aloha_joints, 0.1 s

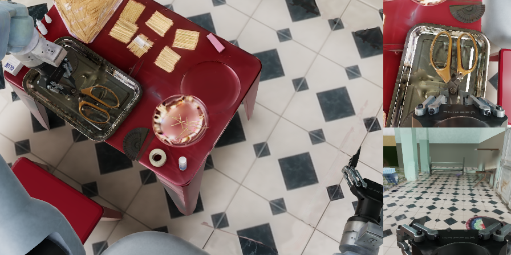R joints -73 82 33 116 6 -25 -6, 547 -221 158, 96 11 -24, 12 -99 2, 103. L joints 100 35 -9 -87 -46 -22 35, 328 514 54, 1 -22 -97, -100 -7 1, 22. Camera 122 26 1210, 23 14 -96, 52 -85 0
[1.753, 0.612, -0.162, -1.519, -0.798, -0.381, 0.615, 0.22, -1.279, 1.429, 0.571, 2.026, 0.110, -0.430, -0.106, 1.00]

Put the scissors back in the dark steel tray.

[1.813, 0.590, -0.198, -1.491, -0.784, -0.384, 0.595, 0.00, -1.279, 1.429, 0.571, 2.026, 0.110, -0.430, -0.106, 1.00]
